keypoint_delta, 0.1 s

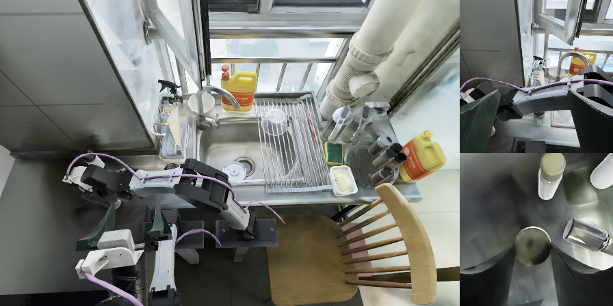R -425 860 297, -74 65 15, 19 -1 98, 45. L -182 503 150, -13 -18 97, 99 0 14, 87. Camera 962, 2 88 48, 100 -2 0

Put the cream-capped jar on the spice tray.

R500469500503494545486495457 L500500500504501501496501500
